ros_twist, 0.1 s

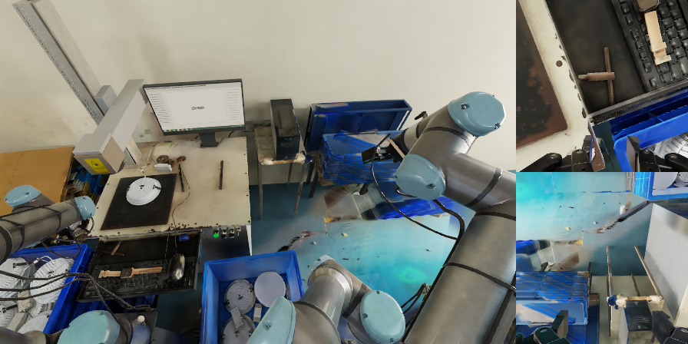R 370 -448 431, 48 0 -88, 1 100 0, 87. L 368 672 54, 0 0 -100, -94 33 0, 40. Camera -69 -67 928, 65 -2 -76, -5 -100 -2

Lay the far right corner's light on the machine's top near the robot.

right_twist: {linear: {x: 0.000, y: 0.000, z: 0.000}, angular: {x: 0.00, y: 0.00, z: 0.00}}
right_gripper: {position: 0.087}
left_twist: {linear: {x: -0.136, y: 0.239, z: -0.033}, angular: {x: 0.00, y: 0.00, z: 0.52}}
left_gripper: {position: 0.040}
